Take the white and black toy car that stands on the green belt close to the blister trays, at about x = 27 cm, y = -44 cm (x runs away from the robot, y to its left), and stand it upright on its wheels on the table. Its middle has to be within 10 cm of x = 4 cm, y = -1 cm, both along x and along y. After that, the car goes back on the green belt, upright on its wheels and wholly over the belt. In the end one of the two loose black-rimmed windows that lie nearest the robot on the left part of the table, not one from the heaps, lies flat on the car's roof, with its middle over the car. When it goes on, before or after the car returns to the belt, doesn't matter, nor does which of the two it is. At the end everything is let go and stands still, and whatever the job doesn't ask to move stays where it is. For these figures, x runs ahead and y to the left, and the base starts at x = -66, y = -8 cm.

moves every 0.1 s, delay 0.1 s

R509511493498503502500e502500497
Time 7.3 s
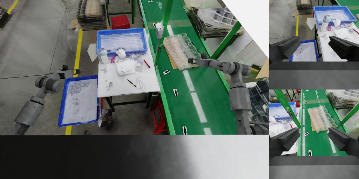C562 R610684414498569573600502500074e616638274 L387698402503568573600497498074e380640261 E500561

R536539472491511507500e507501487 L504498501
R566574438483522513500e513502475 L504498502
R589597403478532517500e518501463 L502499501
R557558436486520510500e512500476 L503498501
R561557417485524511500e514499473 L503499501
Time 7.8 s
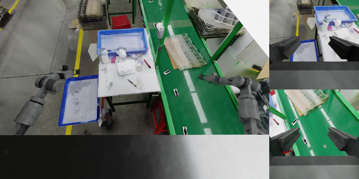C562 R637715385504585553592518464074e621638263 L387698402503569573600497498074e380640261 E500561

R590582359478543518500e521496456 L502499501
R559552401485527510500e515496469 L502499501
R553538398487528509500e515494469 L503498502
R571545346482546513500e521489456 L503499501
R545525397488528507500e514492470
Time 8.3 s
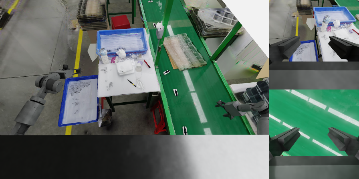C562 R671746326503598521546518413074e629636247 L387697402503568573600497498074e380640261 E500561

R535512410491525505500e512491473 L502499501
R542511382489537506500e516487467 L502499501
R536504391490532504500e515486469
R520499438495518502500e509491482
R509499478498506501500e504497495
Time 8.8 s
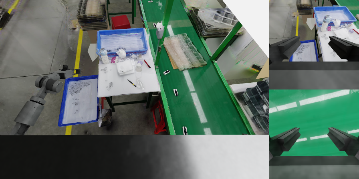C562 R691752270498600501490501401074e637630230 L387698402504568573600497498074e380640261 E500561

R503499498
R502499502
R502500502
R502500502
R502499502
R502499502
R502500502
R502500502
R502500501
R502500501
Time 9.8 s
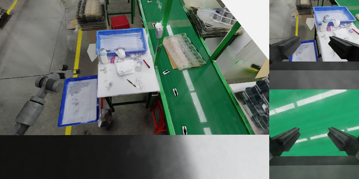C562 R691752267497600500487500401074e638630230 L387698402503568573600497498074e380640261 E500561

R502499502
R502499501
R502500501
R502500502 B505500506
R502499502 B509501512
R502499502 B513501517
R502500502 B516502520
R502500501 B517502521
R502500501 B518502522
R502500501 B518502522
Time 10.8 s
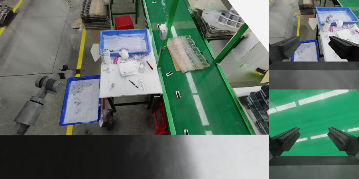C562 R690751264497600500486500401074e636628226 L386697400504568573600497498074e379638259 E500561

R502499502 B518503522
R502499502 B518503522
R502500502 B518503522
R502500501 B518503522
R502499501 B518502522
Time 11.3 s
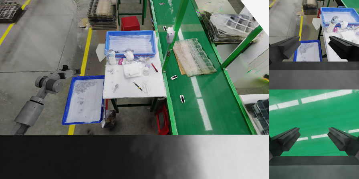C562 R688753263497600500487500401074e634630225 L383698397503568573600497498074e377640256 E500561

R502499502 B518502522
R502500502 B518502522
R502500502 B518502522
R502500501 B518503522
R502500501 B518503522
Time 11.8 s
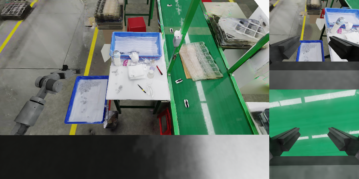C561 R693752269497600500488500401074e639629231 L387697401503568573600497499074e381639260 E500561

R502499502 B518503522
R502499502 B518502522
R502500501 B517502522
R502500501 B517502522
R502499502 B517502522
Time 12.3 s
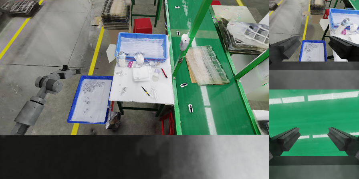C562 R690753260497600500486500401074e636630222 L386698396504568573600497498074e379640255 E500561

R502499502 B518503522
B518503522
R502500501 B518503522
R502500501 B518502522
B518502522
